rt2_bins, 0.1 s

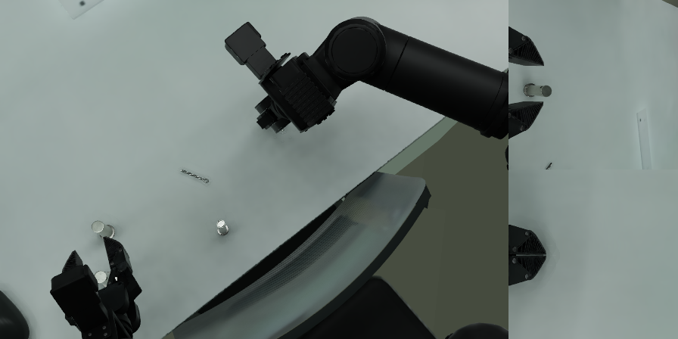R 484 -199 32, 24 1 -97, 8 -100 1, 2. L 450 169 117, 77 -16 -62, -21 -98 -1, 46. Camera 223 40 1002, 20 -15 -97, -61 -79 0

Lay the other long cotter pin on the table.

0 132 131 125 128 128 133 255 130 125 125 128 129 126 146
